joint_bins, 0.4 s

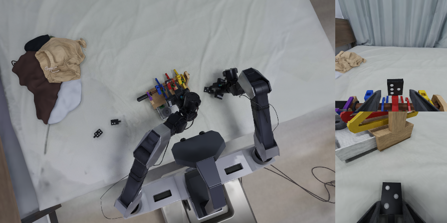R joints -3 132 -53 -27 31 -56, 388 -265 13, 30 49 -82, 86 -52 1, 29. L joints -58 130 -92 -20 64 -19, 424 -31 267, 89 12 -44, 13 -99 0, 42. Camera 173 82 1302, 14 -5 -99, -34 -94 0

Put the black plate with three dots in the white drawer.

140 86 156 141 108 152 0 140 94 139 194 105 95 131
